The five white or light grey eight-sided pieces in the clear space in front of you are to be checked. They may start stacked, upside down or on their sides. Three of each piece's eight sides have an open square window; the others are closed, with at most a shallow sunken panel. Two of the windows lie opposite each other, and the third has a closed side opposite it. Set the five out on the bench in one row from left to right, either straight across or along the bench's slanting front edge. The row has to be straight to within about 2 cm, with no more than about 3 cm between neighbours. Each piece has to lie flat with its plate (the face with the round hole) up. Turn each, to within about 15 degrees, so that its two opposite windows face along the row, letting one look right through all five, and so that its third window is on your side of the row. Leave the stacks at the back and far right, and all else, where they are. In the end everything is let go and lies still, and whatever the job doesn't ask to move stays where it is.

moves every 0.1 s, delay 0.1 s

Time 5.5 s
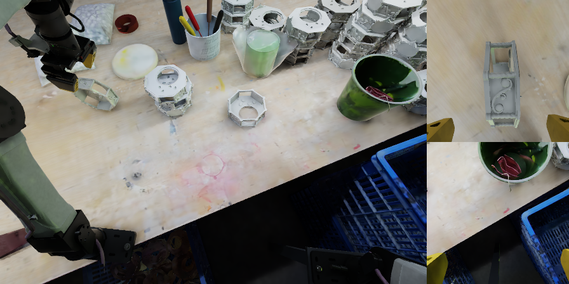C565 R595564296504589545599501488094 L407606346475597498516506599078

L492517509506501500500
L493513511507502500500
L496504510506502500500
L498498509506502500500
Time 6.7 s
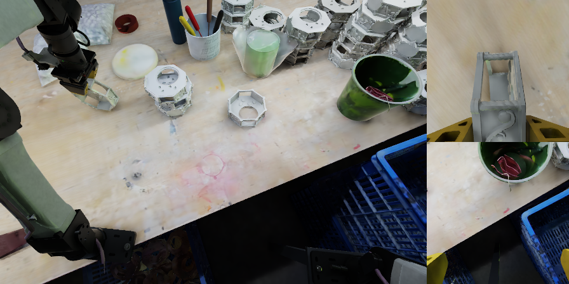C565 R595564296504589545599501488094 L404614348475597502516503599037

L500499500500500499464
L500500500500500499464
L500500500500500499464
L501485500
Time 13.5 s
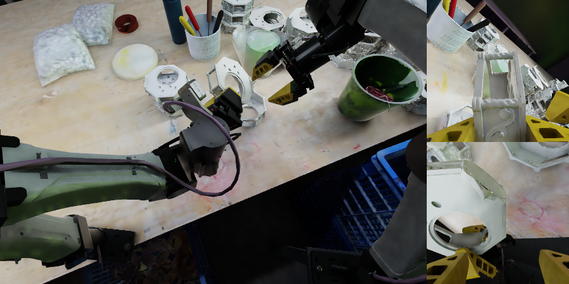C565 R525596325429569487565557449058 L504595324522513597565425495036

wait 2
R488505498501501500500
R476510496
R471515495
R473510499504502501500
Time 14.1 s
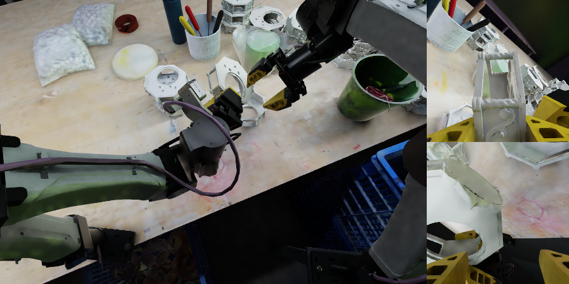C565 R520600322430569483566554448058 L504595324522513597565424495036

R481504505506504501500
R486500507507504501500
R492492509508504501500
R496487508508503501500
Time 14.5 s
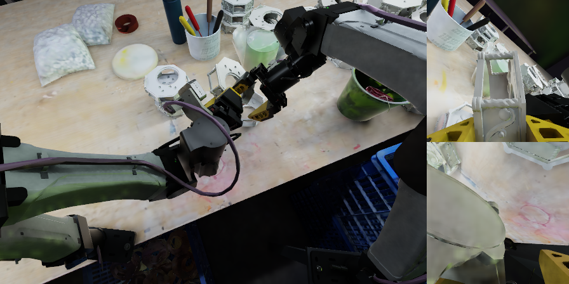C565 R513608321430569482566553446058 L504595324523513596565424495036

R500484507507502501500
R502484506507502501500
R503484505506502500500
R503484504506502500500
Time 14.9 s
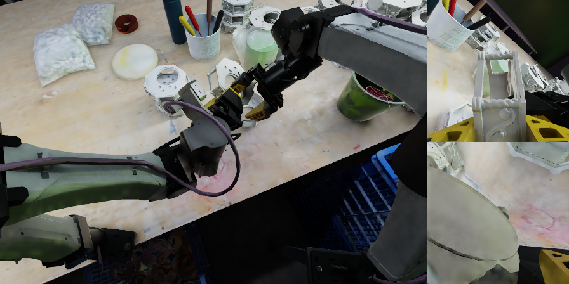C565 R512608322429569484565554447058 L504596324523514596566425495036

R503486503505501500460
R503491503504501500460
R503498502502501499460
R501501501501500499476
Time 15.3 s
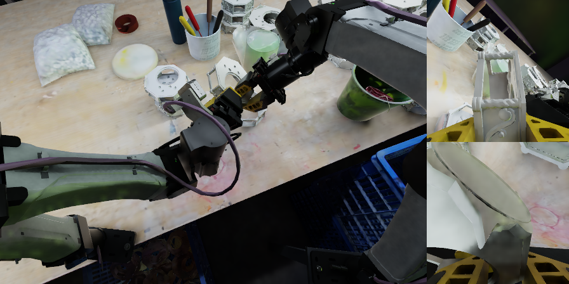C565 R512604322429569488564557448024 L504595324522513597565424496036

R501501501502499499477
R501501501502499499477
hold
L499500500500500501518
L499500500500500501518
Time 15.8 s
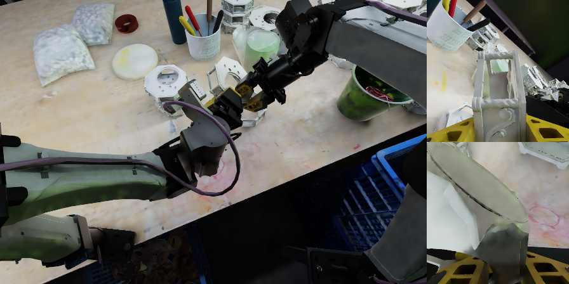C565 R512604322429569488563556447023 L504595324522513597565424496036

L499501500500500501517
L500500499
R499498499
R498498498
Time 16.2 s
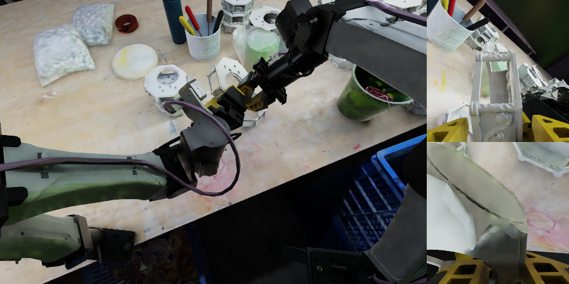C565 R513605323430571489565557450023 L504595324523513596565424495053

R499498500 L495499485
R499498503 L492497471
R500498504 L490497467
R499498505 L487496465
R499498506 L484499467500496500500
R498502511502495497490 L480504476494495502500
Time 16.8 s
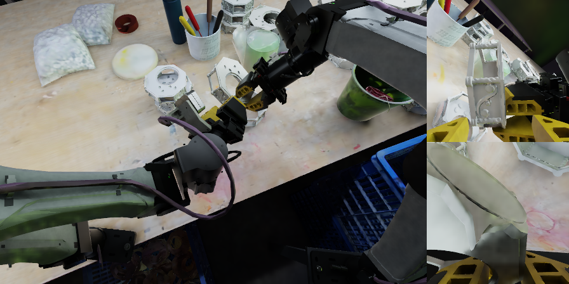C565 R513604323430571489565557450023 L504592314526512596565424492053

R499507516506490492490 L478506488489493503500
R502514516508485487490 L474507501484492505526
R507523510507483483490 L473508506481492506526
R511527499505481481490 L469511511478492508514
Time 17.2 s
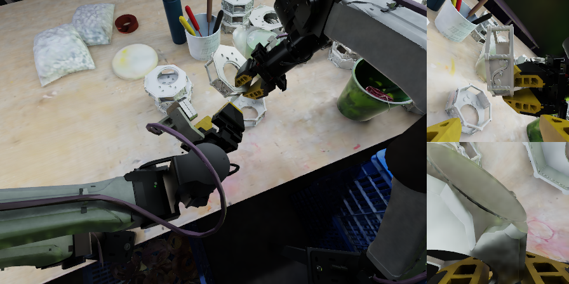C565 R513601329435575492572558462023 L500591309523521595565424501072

R513527494504479480490 L466515512474493509500
R516526490504478480490 L463517515471494510500
R519525489504478480490 L461518515470495510500
R522526485503477480490 L459518516469495509500
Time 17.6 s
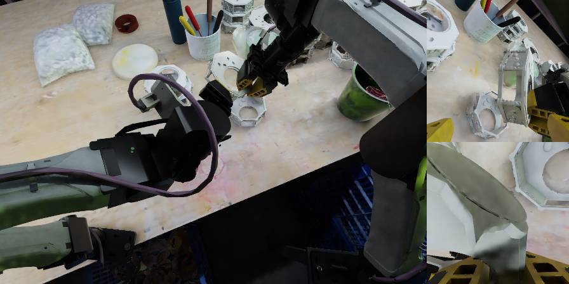C565 R516604330450586489586548483023 L491589317513541590568430522079

R523525484503477481490 L459518515468496509500
R523526483502476481490 L461518516468496509500
R524526481502476481490 L464521516467497509500
R519521484500482486490 L475525506473499509500
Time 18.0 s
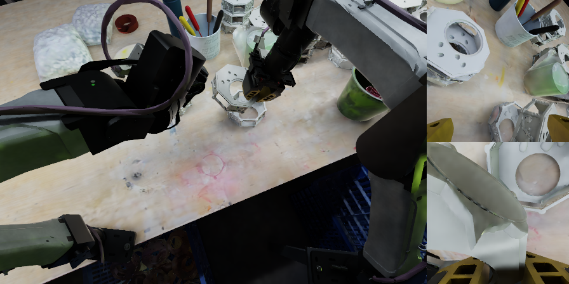C565 R522609326467593486594534505023 L479588327504564577568441545079

R520517482500482486490 L475525504473500509500
R521510482503480487490 L472523507472499509500
R523510478503477486490 L471520514470498508500
R522510478503476486490 L466521516470496508500
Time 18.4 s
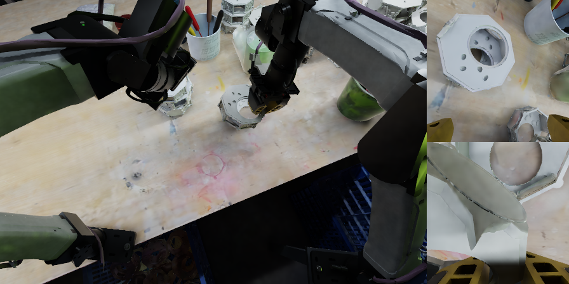C565 R529615321483597481595522523023 L472592334498580560568457559079

R516506487503482490490 L476522502475499507500
R515508488503483490490 L480523496476500507500
R515510488502483490490 L482522494476499507500
R515510486501484490490 L483519500478498506500
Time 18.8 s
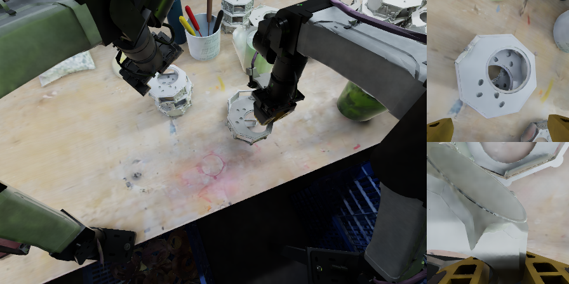C565 R534618315496598481590512541023 L465595340492590542567474569079

R510506491501488493490 L484518496483498506500
R509505493501490494490 L485518491484498506500
R508504493501491494490 L488515490485499505500
R508504491500492494490 L490514494486499505500
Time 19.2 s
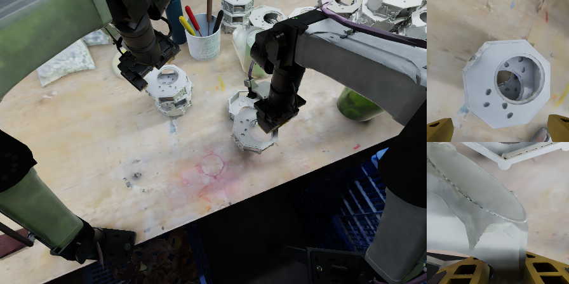C565 R537621312504598481585507552023 L462598343489595530566485573079

R507504491500492494490 L490516495486498505500
R507504492500493494490 L488516493487498505500
R507504492499493494490 L489515493487498505500
R507504492499493495490 L488514493487498504500
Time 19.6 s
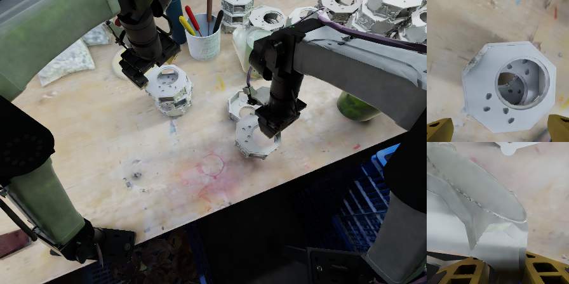C565 R538622310509598482581503558023 L461600344487597523566491575079

R506503493499494496490 L490512493489498504500
R504501494499496496490 L491512491491498504500
R503499496500498497490 L493510489492499504500
R502498497 L494509491493499503500
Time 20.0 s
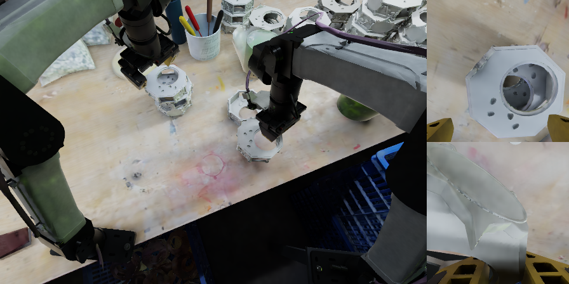C565 R539624309511598482578502562023 L459601345486597518565496576079

R502498496 L495508492494499503500
R502498496499499497490 L495508493494499503500
R502499496 L496508494495499503500
R502499496 L496505496497499502500
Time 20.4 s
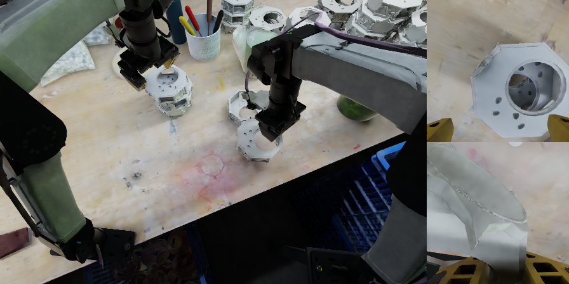C565 R539623309512598484578501563023 L459602343485598514565499576079

R502499496 L497502498
R502499497 L498500499
R501499498
hold
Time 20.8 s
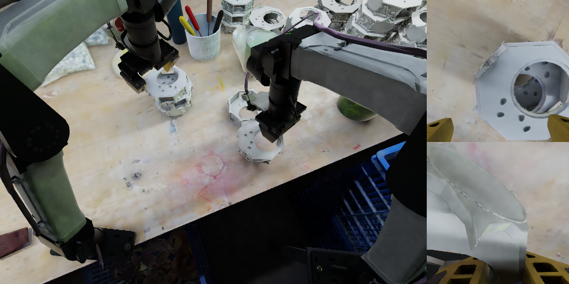C565 R540623308514597483577500563023 L458603343484598512565502576079

hold
hold
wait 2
R500511500500503501490 L495511501
R500523498500505502490 L492522503501500499500
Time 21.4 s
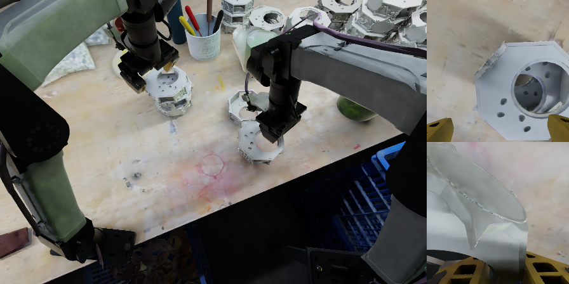C565 R540623308514597482578500563023 L458604342483598511565502576079

R500530499500505502490 L492527506
R499532501501504502490 L496521511505501498500
R497526506502503503490 L501511515508502497500
R497524506502502503490 L503509514508503497500
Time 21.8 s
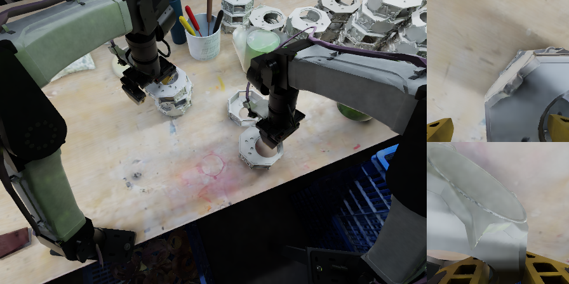C565 R541629306515597481579500561023 L454615341481598506563507577079

R498519505 L503502511507503497500
R498516503 L503496509506502497500
R499513502 L503491508505502498500
R499513500 L503490506505502498500
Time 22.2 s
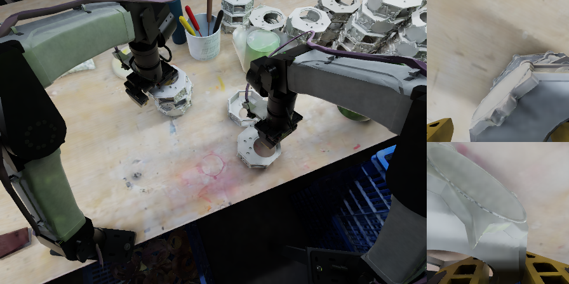C565 R540631308513598484579499561023 L454619343482598509563505577079

R500512500 L503490505504502498500
R500512499498502501490 L503490505504502498500
R500511499497501500536 L502490504503502498460
R500510498497501500536 L502492503502501499460
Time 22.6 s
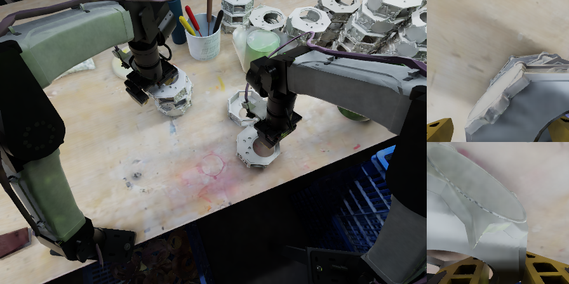C565 R540632308512598484579500561026 L455618344483598511564503577070

R500508499498501500529 L502495502501501499460
R500503500 L501498501501500499460
L501498501501500499460
L501498501501500499460
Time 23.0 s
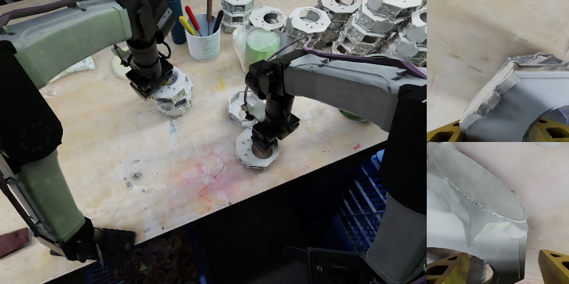C565 R539634307512598482580501560057 L455617344483598512565502576046

L501498501
R500482502 L501481501
R499464504 L501463501
R497452505 L501452500
R497448505 L499454496
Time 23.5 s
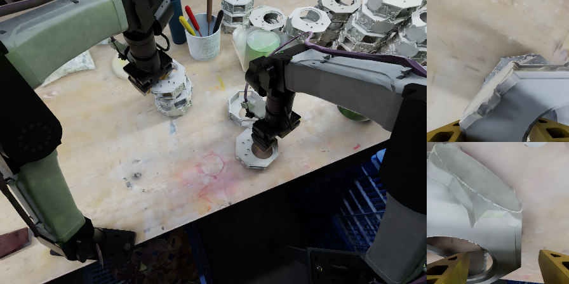C565 R539630309512598483580501560057 L456610346485598516565498576046

R501455505503500502500 L501473486495508502490
R503459507506500504500 L504488480493517504490
R504462513510501506487 L510499477492523504490
R502458521514501509487 L514499479494527503490
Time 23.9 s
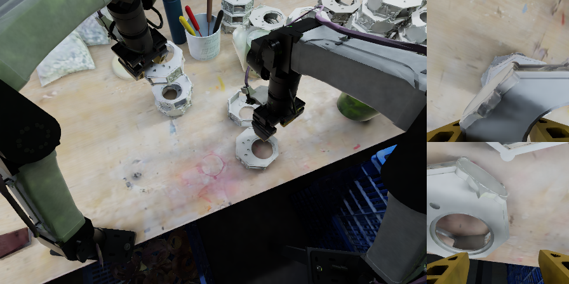C565 R538621312510598484581501559055 L456598346486597518570496571046

R500456528517500510492 L521499478496529502490
R498457532518499511500 L524500479497531501490
R497460534519499512500 L525503480497531501490
R496463534520498512500 L527505483498530501490
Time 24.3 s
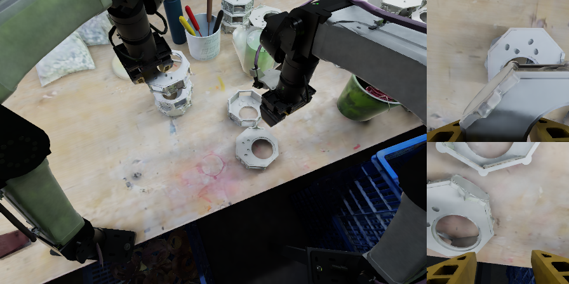C565 R540614318503600495583501556045 L461597339489598518587501549046

R496464533520498512500 L528509483499530500490
R495464532521498512500 L529511482499530500490
R494465529522499512500 L529512482499530500490
R494468526522499512500 L530512484500530499490
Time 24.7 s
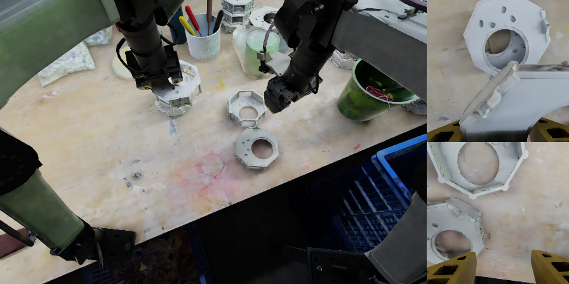C565 R541609326494600507584501555045 L468598333494598518597502522046

R495473518517498509500 L530515484500530499490
R494477514513498507500 L530517483500530499490
R494481511510498504500 L530519484501530499490
R495483507509498503500 L530520485501530498490
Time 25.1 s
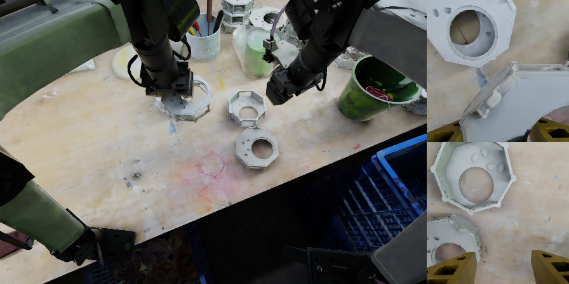C565 R540607330488598517584501554045 L475602327499598518600502493046

R496483506508498503500 L530522485501530498490
R496482505507498503500 L529522487501530498490
R496482505507498502500 L528524487501530498490
R497487504505498502500 L527526488501530498490
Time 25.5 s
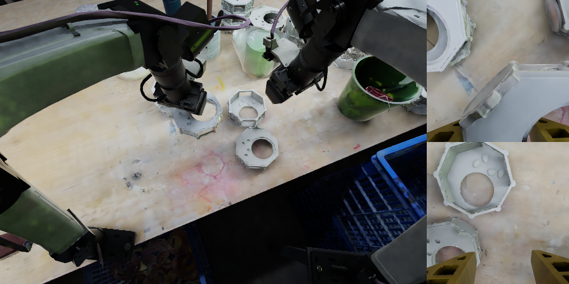C565 R540605330486597521584500555045 L482608321504598517594502465046

R498493503503499501500 L520518492501522498490
R500498502 L519518494501521497490
L517518495501519497490
L516521493500519498490
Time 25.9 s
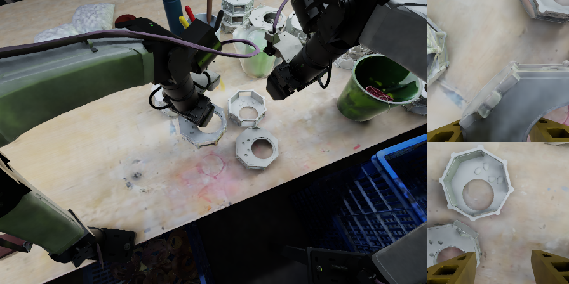C565 R540602331485596524583499556045 L486614319508598516584502445046

L514517493499515498490
L513516495499513498490
L511517495499512499490
L510519494498511499490
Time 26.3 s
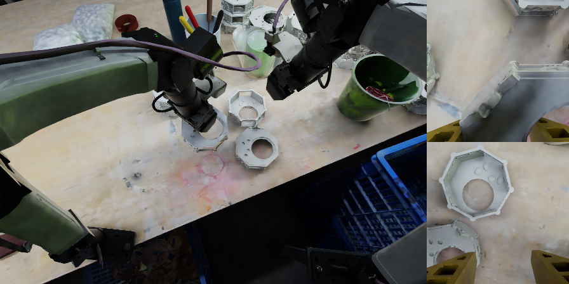C565 R540602331485596524583499556045 L488617318511598516576502435046

L510520493498511499490
L510521493498511499490
L510521493498511500490
L510520494498509500490
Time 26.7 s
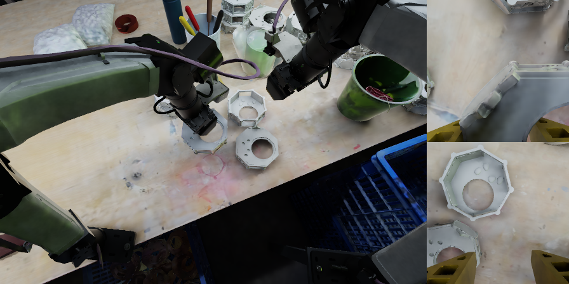C565 R540602331485596524583499556045 L488619317513598515569502428046

L509518495497507500490
L507518494497505500490
L506517494496503500490
L505517494496502500490
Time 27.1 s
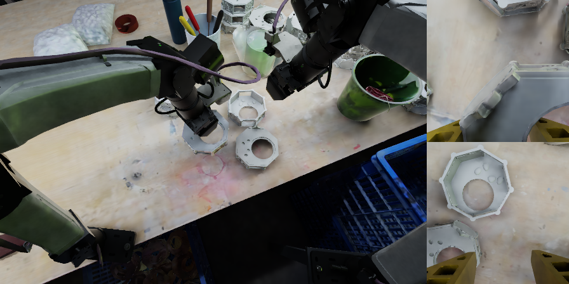C565 R540602331484596524583499556045 L489619317514598516566503425046

L506517494496502500490
L505517494496502501490
L504515495496502501490
L503510496
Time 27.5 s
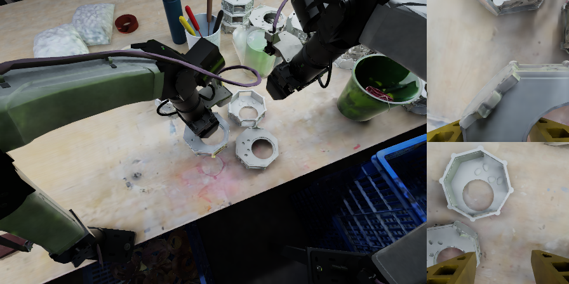C565 R539602331484596524583499556045 L490622316514598514565501424046

L502503498
hold
hold
hold
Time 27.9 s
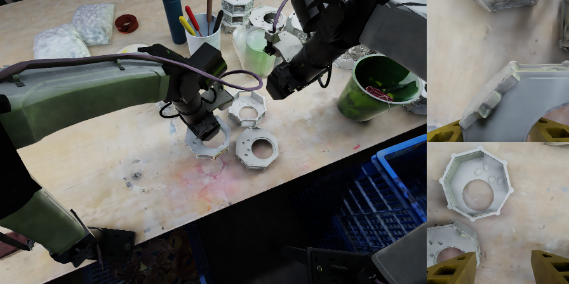C565 R539602331484596524583499556045 L491624316514598512564500423046

hold
L502511499500497501490
L504523498501495502490
L503530498500495502490
L500531500501496502490
L499522505502496501490
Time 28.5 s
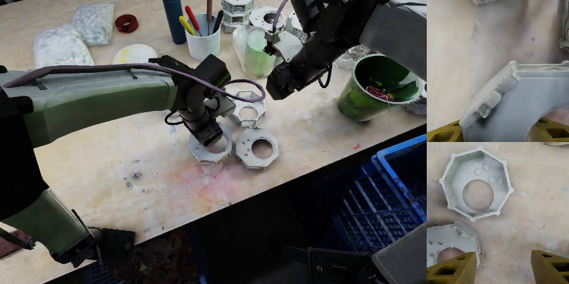C565 R539602331484596524583499556045 L492630313513599510564499424046

L500514507503497500490
L501507508503497500490
L499504506503497500490
L498503504502497501490
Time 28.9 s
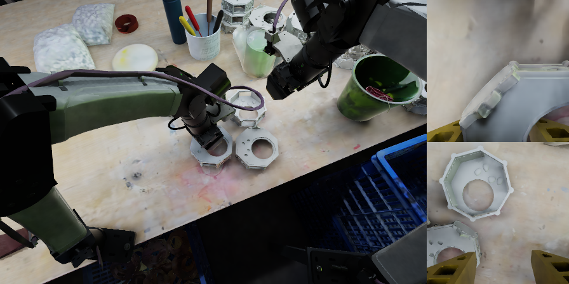C565 R539602331484596524583499556045 L492635314514598511565499424046

L496502503501497501490
L497501503501498501490
L496501503
L496501503501498502535
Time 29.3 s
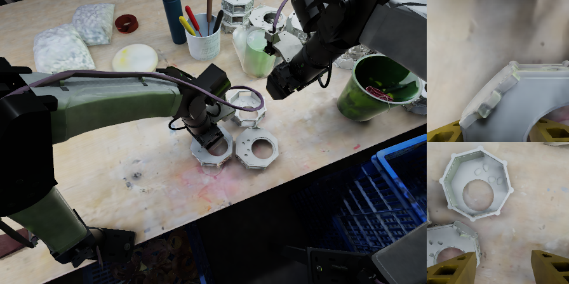C565 R539602331484596524583499556045 L493635314514598511565499424046

L497501502501498501535
L497501502500499501529
L498501501
hold
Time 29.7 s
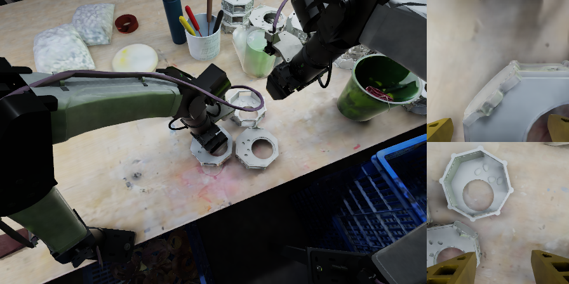C565 R539602331484596524583499556045 L492635315513598513566501425079

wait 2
L498483498
L496465496
L496452496
L498443497
L492449511502503500500
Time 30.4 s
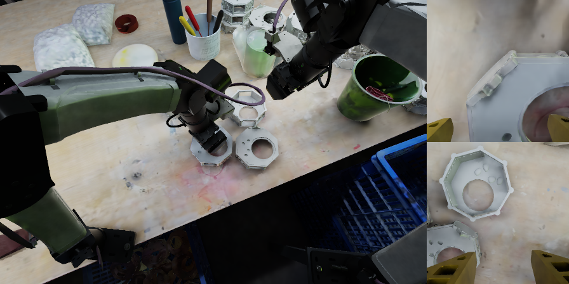C565 R539602331484596524583499556045 L491630314511599510566500425079

L484461523500505504500
L477473532498508507500
L470483533495509509470
L467491528493512511470
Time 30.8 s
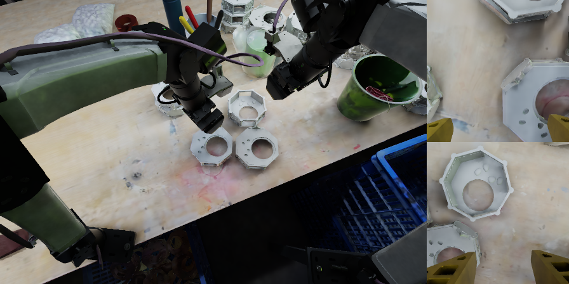C565 R539602331484596524583499556045 L489617323511599513565503424072

L468491522492512510485
L476491513494511507500
L478491508494510506500
L480492504494509505500
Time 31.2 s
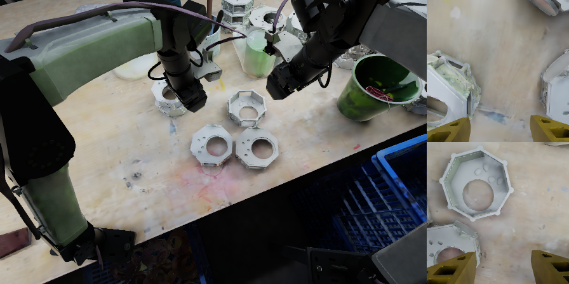C565 R539602331484596524583499556045 L480616333504600508559504420050

L482492506494508504500
L483493506495507503500
L485494504496506502500
L488495502496506502500
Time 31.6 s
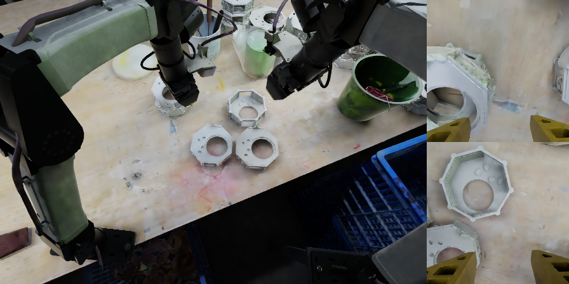C565 R539602331484596524583499556045 L476614336501600504554503416050

L490495502497505502500
L491495503497504501500
L491495503497504501500
L491494503497504501500
